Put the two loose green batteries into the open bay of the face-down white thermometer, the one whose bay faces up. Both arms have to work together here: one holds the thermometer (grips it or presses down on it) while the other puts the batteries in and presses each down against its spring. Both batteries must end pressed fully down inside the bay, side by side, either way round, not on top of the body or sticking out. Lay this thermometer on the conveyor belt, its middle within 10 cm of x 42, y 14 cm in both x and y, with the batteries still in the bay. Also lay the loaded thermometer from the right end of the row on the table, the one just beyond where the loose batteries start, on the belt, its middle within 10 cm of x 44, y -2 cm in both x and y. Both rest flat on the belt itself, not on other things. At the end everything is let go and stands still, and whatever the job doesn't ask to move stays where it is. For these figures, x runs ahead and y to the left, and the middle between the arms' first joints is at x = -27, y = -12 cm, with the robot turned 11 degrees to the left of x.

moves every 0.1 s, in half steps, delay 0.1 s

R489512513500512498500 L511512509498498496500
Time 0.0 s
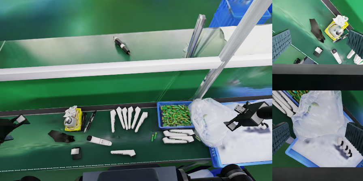C563 R614712321498596527570482569085 L367709303499596530569479569087

R480524527498524496500 L523524518494496494500
R463540541498534494500 L536540529491496491500
R450552552499544492500 L547552536489494487500
R436564551501544492493 L555562536487492485495
R428568545502540494493 L560566535487490485495
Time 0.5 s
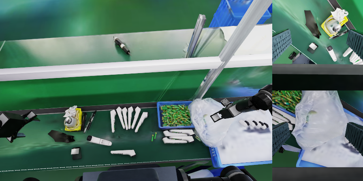C563 R606720329507596526586481547085 L374718308506597523564479574086

R425572532502534498492 L562570529485490483494
R420574524504532500500 L564572525485490483500
R417574512504528502500 L565570521485488483500
R417572506504524504500 L565570515485488483500
R414572496502522506500 L566574507483488483500
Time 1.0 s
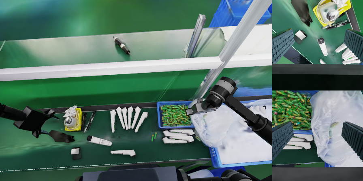C563 R583741338516596525598481510076 L393738316521597510550480584080

R413572487501522508500 L568574503481488485500
R415568480501520508494 L568570501481486485500
R414566473501518510494 L571572495481484483500
R414562465501518512494 L569570491481484485494
R415562461499516512500 L569570487481484485494
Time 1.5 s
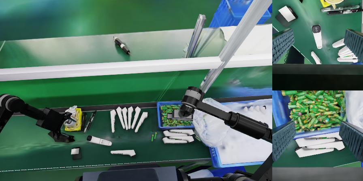C563 R559759334512597523599491487069 L411757316535593498534489594079

R419564460499514510500 L567570487483484485494
R421568460501514510500 L565572485483486487500
R436574467504510506493 L551570488489492491500
R450580472506504502493 L541570489494496496500
R469564484506500498493 L527552492
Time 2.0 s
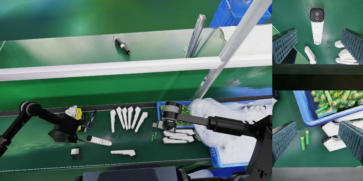C563 R539778324506597523596500473064 L427776313547588490521500598072

R483550489 L518538495
R492524493 L510518499
R498504498 L504502500
hold
hold
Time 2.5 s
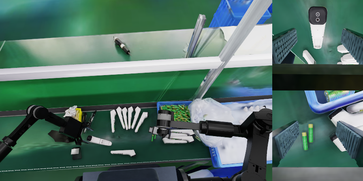C563 R535787321507597524597500474060 L430783312547588490520500598072

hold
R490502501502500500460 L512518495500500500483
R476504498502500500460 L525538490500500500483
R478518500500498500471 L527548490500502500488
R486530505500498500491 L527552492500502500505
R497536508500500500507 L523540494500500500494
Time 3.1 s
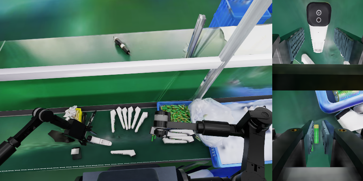C563 R532789322507596526597500474014 L434791311547588490520500598051

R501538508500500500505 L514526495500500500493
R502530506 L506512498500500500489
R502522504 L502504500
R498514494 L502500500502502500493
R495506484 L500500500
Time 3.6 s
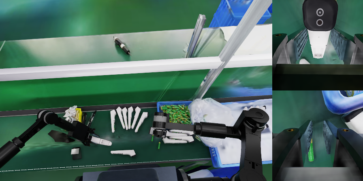C563 R532796324507596526597500474018 L437796310547588490520500598039

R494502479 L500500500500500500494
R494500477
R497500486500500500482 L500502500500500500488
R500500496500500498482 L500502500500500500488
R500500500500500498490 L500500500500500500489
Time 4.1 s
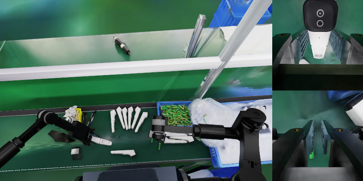C563 R531797320507596526596500473011 L437796310547588490520500598035

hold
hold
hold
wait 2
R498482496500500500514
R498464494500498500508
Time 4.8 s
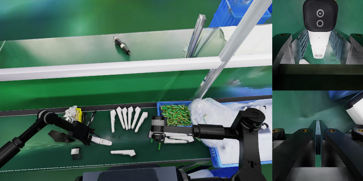C563 R531797320507596526596500474000 L437796310547588490520500598034

R487454483500492500540
R476450474500486500540
R476460474500486502536
R483470481500490500516
R493484491500496500505
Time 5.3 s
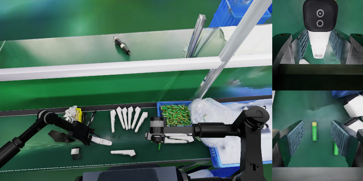C563 R527786315505596526598500481046 L437796310547588490520500598034

R496496498
hold
hold
R498522498500500500473
R494544498500500500473
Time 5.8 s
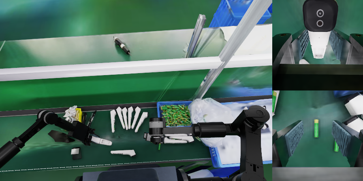C563 R526785314505596526599500483044 L437796310547588490520500598034

R494550496500500500481
R496548498
R498536498500500500506
R500524498
R500512498498500500481
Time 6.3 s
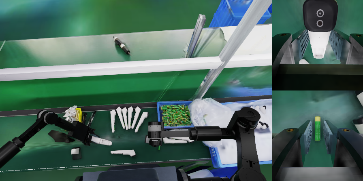C563 R525796314505596527598500483018 L437796310547588490520500598034

R500504498498500500481
R500500502500500500489
R500500500500500500492
R500500500500500500492
R500500500500500500492
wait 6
R498480500500498500492 L506498498
R496458500500494500492 L512496499
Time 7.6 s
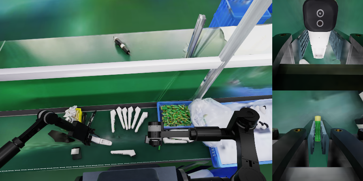C563 R525797313504596526598500483008 L437796310547588490520500598034

R486432501502484500492 L516496497
R476416498502476500492 L520498496
R450446496500464500492 L518502497
R426476494500452500492 L512506497
R416494492500448500492 L506504498
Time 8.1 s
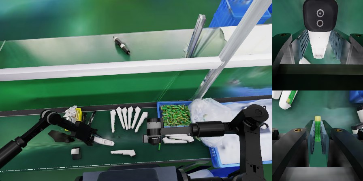C563 R519782313500596527600500502008 L441796310547588490520500598034

R416498492500448500492
R419500488500448502492
R419502488500450502492
R419502490500450500492
R419500490500448500492
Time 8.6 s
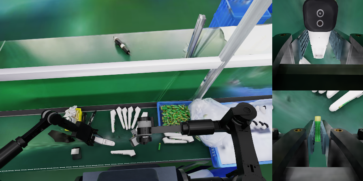C563 R495782311485596523584500555008 L442796310547588490520500598034

R419500488500450500492
R417500488500450502492
R417502488500448502492
R421502488500450500492
R426514492498456500492
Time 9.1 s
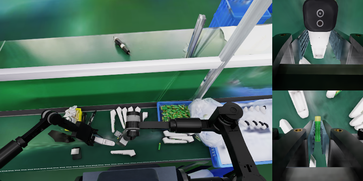C563 R473782308476596513546499589008 L442796310547588490520500598034

R434524495498462500492
R452530498500474500492
R468530500500484500492
R486518501500492500492
R496504500
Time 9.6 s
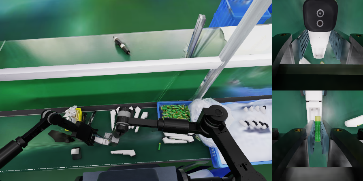C563 R460788308473596506521500598008 L442796310547588490520500598034

hold
hold
R494508502
R486518503
R486518501
R488516499
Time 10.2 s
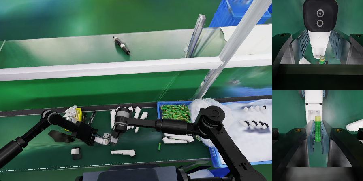C563 R458790308473596506521500598008 L442796310547588490520500598034

R490514501
R492512501
R496506502
hold
hold
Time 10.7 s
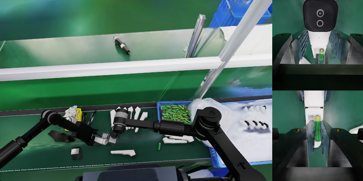C563 R456793308473596506521500598008 L442796310547588490520500598034

hold
R500500500500500500514
R500500500500500500508
R500500500500500500507
hold
hold
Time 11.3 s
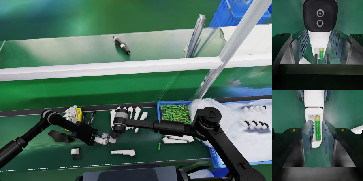C563 R456793308473596506521500598015 L442796310547588490520500598034

hold
R498496500
R498490500
R494490500
R490494497
R492496497
hold
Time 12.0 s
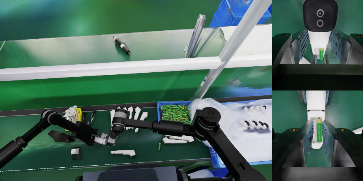C563 R454792308473596505521500598015 L442796310547588490520500598034

hold
hold
R500502500500500500485
R500502500500500500485
R500502498500500500493
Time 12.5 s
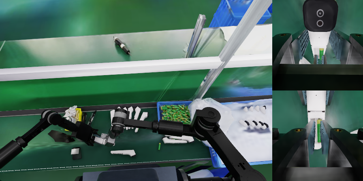C563 R454792308473596505521500598004 L442796310547588490520500598034

R500504498
hold
R500504500
R500504500
hold
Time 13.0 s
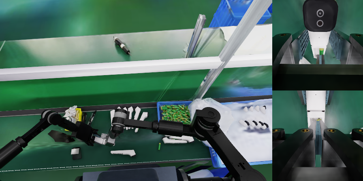C563 R454792308473596506521500598000 L442796310547588490520500598034

R500504500
R500504500
R500504500
R500504500
R500504500
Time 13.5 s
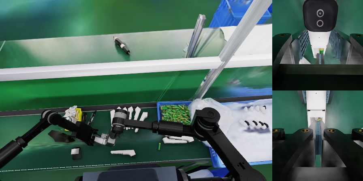C563 R454793308473596505521500598000 L442796310547588490520500598034

R500504500
R500504500
hold
R500504500
R500504500
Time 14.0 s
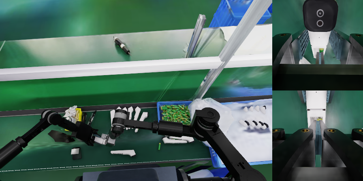C563 R454794308473596505521500598000 L442796310547588490520500598034

hold
R500502502
R500504500
R500504500
R500500500
hold
R500500500
R502498500
R502496500
hold
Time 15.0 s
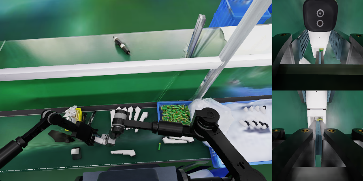C563 R454794308473596505521500598000 L442796310547588490520500598034

hold
hold
R504476498500496500514
R508454497500492500507
R530436498500480500514
R550424498500468500509
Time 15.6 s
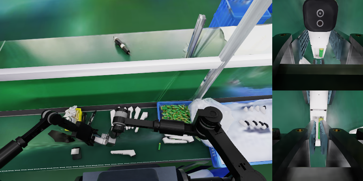C563 R456788306473596504515501599006 L442796310547588490520500598034

R578452500500458500515
R600484500500450500511
R611498496500448500515
R610502500498448500511
R608502498498448500515
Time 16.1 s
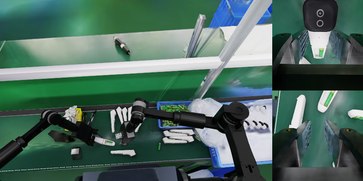C563 R479779306474596492468499595024 L442796310547588490520500598034

R609502496498448500511
R607502496500448498515
R609500494500448498511
R609500496500448500515
R609502496498448500511
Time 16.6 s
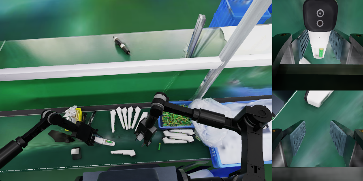C563 R508780304482596480424499565043 L442796310547588490520500598034

R601508496498452500512
R593514495500454500507
R568518497500466500505
R550522498500478498500
R524512498500488498500
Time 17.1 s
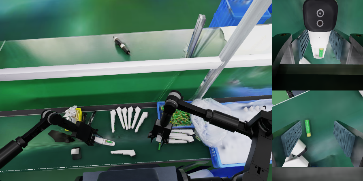C563 R531783303491596474404499529053 L442796310547588490520500598034

R504502500
hold
hold
R508522497500494500468
R517544491500488500468
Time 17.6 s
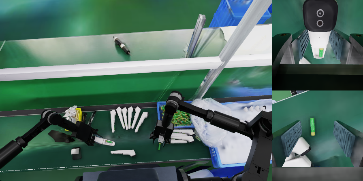C563 R534785303493596474403500525049 L442796310547588490520500598034

R513552493500492500476
R508554497500496500500
R506540496498498500506
R504524498
R500512500500500500482
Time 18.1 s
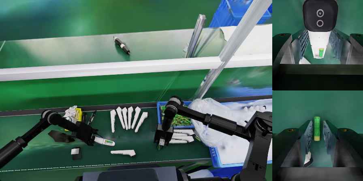C563 R536796301495596473402500519018 L442796310547588490520500598034

R500504500500500500482
R500500500500500500490
R500500500500500500493
R500500500500500500493
R500500500500500500493
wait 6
R498478500500504500493
R498456500500506500493
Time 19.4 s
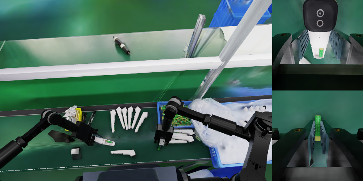C563 R536797301495596473402500519008 L442796310547588490520500598034

R486432503500514500493
R472416502500524500493
R438446503502538500492
R411482503502550500493
R402496501500550502492
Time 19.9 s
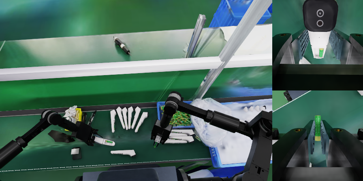C563 R527782302488596475411501545008 L442796310547588490520500598034

R400500502500550502492
R400500502500550500492
R400500502502550500492
R402500503502550500492
R400500500500550500493
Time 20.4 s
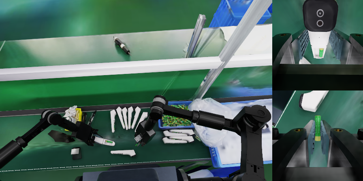C563 R500782303478596484444501583008 L442796310547588490520500598034

R400502500500550502493
R400502500502550502493
R400500500502550500493
R400500500500550500493
R411512503500544500493
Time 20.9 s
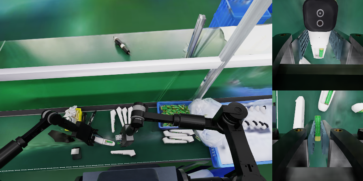C563 R474782304473596497492501600008 L442796310547588490520500598034

R421524504502538500493
R446530502502526500493
R466532499500516500493
R484518499500508500493
R496506500
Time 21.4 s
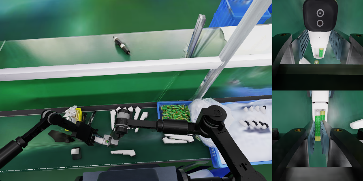C563 R459788305473596505520500598008 L442796310547588490520500598034

hold
hold
R492506499
R486514499
R486516499
R488516501
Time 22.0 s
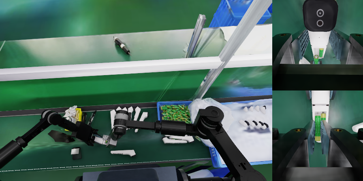C563 R457790305473596505520500598008 L442796310547588490520500598034

R490512501
R492510501
R496506500
hold
hold
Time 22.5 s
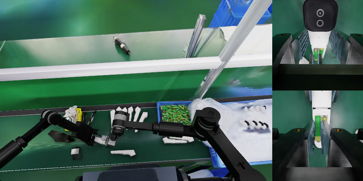C563 R455793305473596505520500598008 L442796310547588490520500598034

hold
R500500502500500500514
R502500500500500500509
R500500500500500500507
hold
hold
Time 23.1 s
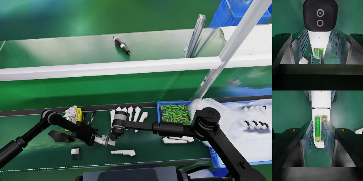C563 R455793305473596505520500598015 L442796310547588490520500598034

hold
R500494500
R498490500
R494490506
R491492507
R494496506
hold
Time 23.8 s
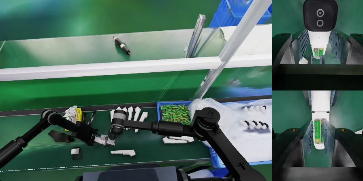C563 R453792306473596505520500598015 L442796310547588490520500598034

hold
hold
R502502502500500500485
R502502502500500500485
R500502504500500500492
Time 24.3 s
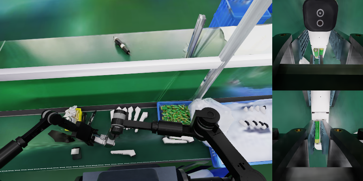C563 R453791306473596505520500598008 L442796310547588490520500598034

R500504504
R500504502
R500504500
R500504500
hold
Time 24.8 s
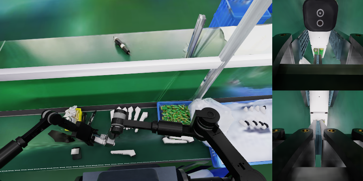C563 R453792307473596505520500598000 L442796310547588490520500598034

R500504502
R500506500
hold
R500502500
R500504502
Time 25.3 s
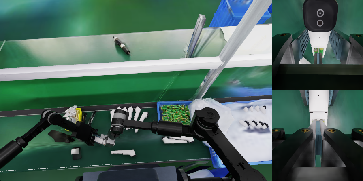C563 R453793307473596505520500598000 L442796310547588490520500598034

hold
R500504500
hold
R502504500
hold
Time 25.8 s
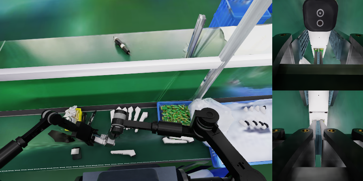C563 R453794307473596505520500598000 L442796310547588490520500598034

R500502500
R500502500
R500504500
hold
hold
